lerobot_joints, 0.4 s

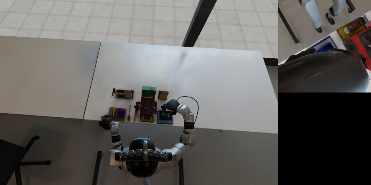R joints -42 -56 17 28 -9 -44 53, 302 -182 161, -37 22 -90, 54 84 -2, 30, tips -30 62 135, -29 96 126, -56 39 53. L joints -11 1 13 -8 -2 64 52, 292 250 30, 82 -12 -55, 11 99 -6, 27, tips 29 66 128, 30 99 125, 58 42 50. Camera 26 15 1137, 40 1 -92, 3 -100 0
{"right_j1.pos": -41.6, "right_j2.pos": -56.0, "right_j3.pos": 17.1, "right_j4.pos": 28.1, "right_j5.pos": -9.3, "right_j6.pos": -44.4, "right_j7.pos": 52.7, "right_grip.pos": 31, "right_thumb_x.pos": -29.8, "right_thumb_y.pos": 61.9, "right_thumb_z.pos": 134.6, "right_index_x.pos": -28.7, "right_index_y.pos": 96.0, "right_index_z.pos": 126.0, "right_middle_x.pos": -56.1, "right_middle_y.pos": 38.5, "right_middle_z.pos": 53.0, "left_j1.pos": -11.3, "left_j2.pos": 0.9, "left_j3.pos": 12.5, "left_j4.pos": -7.9, "left_j5.pos": -2.3, "left_j6.pos": 64.1, "left_j7.pos": 52.4, "left_grip.pos": 27, "left_thumb_x.pos": 29.0, "left_thumb_y.pos": 65.7, "left_thumb_z.pos": 127.7, "left_index_x.pos": 30.1, "left_index_y.pos": 99.0, "left_index_z.pos": 124.6, "left_middle_x.pos": 58.3, "left_middle_y.pos": 42.5, "left_middle_z.pos": 50.4}

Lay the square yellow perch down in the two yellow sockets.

{"right_j1.pos": -41.6, "right_j2.pos": -56.0, "right_j3.pos": 17.1, "right_j4.pos": 28.1, "right_j5.pos": -9.3, "right_j6.pos": -44.3, "right_j7.pos": 52.7, "right_grip.pos": 38, "right_thumb_x.pos": -29.8, "right_thumb_y.pos": 61.9, "right_thumb_z.pos": 134.6, "right_index_x.pos": -28.4, "right_index_y.pos": 95.1, "right_index_z.pos": 125.8, "right_middle_x.pos": -56.1, "right_middle_y.pos": 38.5, "right_middle_z.pos": 53.0, "left_j1.pos": -6.4, "left_j2.pos": -1.5, "left_j3.pos": 9.1, "left_j4.pos": -13.9, "left_j5.pos": -1.6, "left_j6.pos": 65.0, "left_j7.pos": 53.2, "left_grip.pos": 24, "left_thumb_x.pos": 29.0, "left_thumb_y.pos": 65.3, "left_thumb_z.pos": 127.8, "left_index_x.pos": 30.2, "left_index_y.pos": 99.3, "left_index_z.pos": 124.7, "left_middle_x.pos": 58.3, "left_middle_y.pos": 42.5, "left_middle_z.pos": 50.4}
